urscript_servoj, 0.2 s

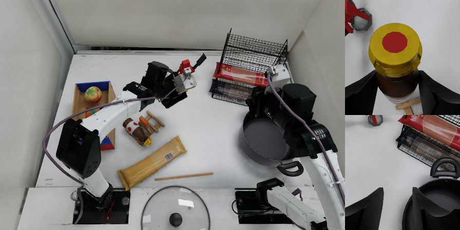R joints 16 49 65 -39 0 0, 269 -226 305, 87 25 -42, 27 -96 0, 36. L joints -33 96 78 -22 15 36, 378 30 174, 47 -63 -62, -88 -36 -30, 50. Camera -155 46 951, 49 -1 -87, 0 -100 1
servoj([0.2860, 0.8631, 1.1311, -0.6865, 0.0023, 0.0032]) # right
rq_move(151) # right
servoj([-0.5792, 1.6728, 1.3534, -0.3829, 0.2594, 0.6344]) # left
rq_move(110) # left

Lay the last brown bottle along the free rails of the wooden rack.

rq_move(150) # right
servoj([-0.5974, 1.7556, 1.4711, -0.6805, 0.1747, 0.8144]) # left
rq_move(233) # left
